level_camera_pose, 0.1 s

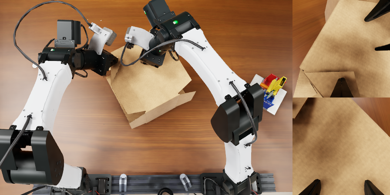R 3 736 377, -36 92 14, 29 -3 96, 48. L -99 722 353, 61 72 34, 74 -36 -57, 0. Camera 896, 0 95 30, 100 0 0
R501684344464592514529497596048 L475680338561572534574464443000

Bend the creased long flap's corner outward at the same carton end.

R501687343464593510528500596049
